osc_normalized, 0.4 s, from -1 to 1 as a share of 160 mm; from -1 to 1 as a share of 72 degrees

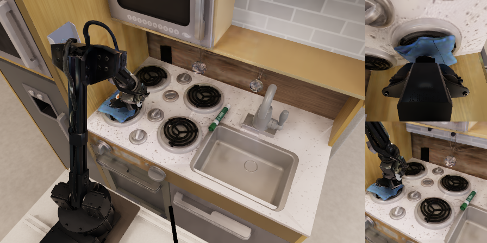R 326 179 37, 25 67 -70, -93 37 2, 45. Camera -88 -266 644, 55 31 -78, 49 -87 -1

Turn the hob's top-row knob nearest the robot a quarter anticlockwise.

[-0.078, -0.127, 0.033, 0.082, 0.244, -0.501, -0.50]
